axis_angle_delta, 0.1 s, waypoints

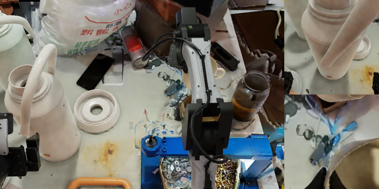R 536 -185 155, 39 -8 -92, -21 -98 0, 7. L 190 236 307, 85 2 -53, 2 -100 -1, 94. Camera -95 -45 886, 57 0 -82, 0 -100 0

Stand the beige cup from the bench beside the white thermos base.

right position: -0.7 0.5 0.4; rotation: -0.56 -0.60 -0.57 0.7; gripper: 0.0
left position: 0.0 0.0 0.0
